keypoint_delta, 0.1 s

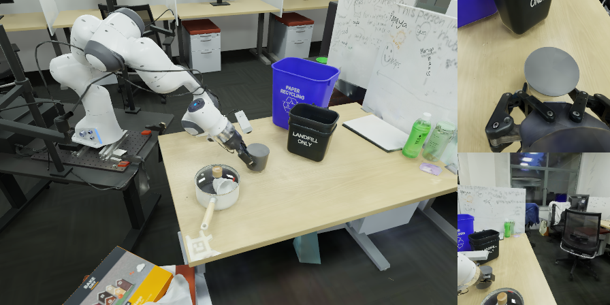R 99 762 969, 63 78 8, 18 -5 -98, 87. Camera 815, 0 60 80, 100 0 0

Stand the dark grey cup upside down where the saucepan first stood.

R508510499514489491504493510
